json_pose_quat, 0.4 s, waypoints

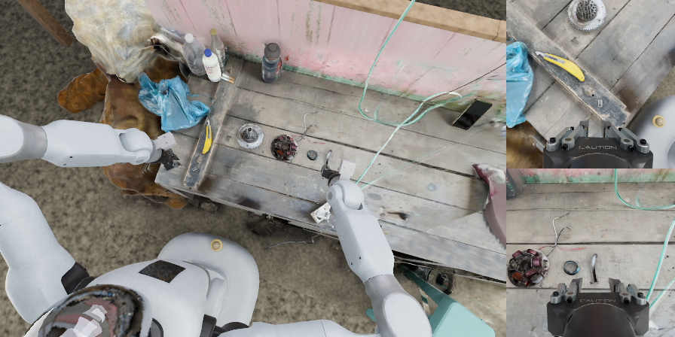R 578 -384 141, 51 1 -86, 3 -100 0, 48. L 422 187 143, 14 -15 -98, -75 -67 0, 21. Camera 240 -172 1246, 21 7 -97, 30 -95 0
{"right": {"position": [0.578, -0.384, 0.141], "rotation": [0.003, -0.964, -0.016, -0.267], "gripper": 0.048}, "left": {"position": [0.422, 0.187, 0.143], "rotation": [0.041, 0.908, -0.406, 0.095], "gripper": 0.021}}

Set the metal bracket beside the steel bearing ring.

{"done": true}
